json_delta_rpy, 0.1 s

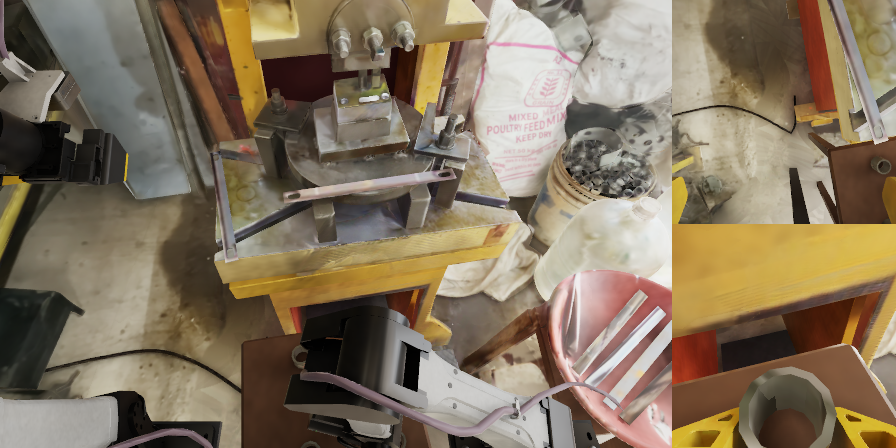R 193 -76 579, 90 -11 -41, -12 -99 -1, 37. L 278 317 999, 44 -2 -90, -2 -100 2, 94. Camera -59 -19 1347, 58 2 -81, 0 -100 -2

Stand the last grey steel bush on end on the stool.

{"right": {"position": {"x": 0.0, "y": 0.0, "z": -0.8}, "grip": 0.00}}
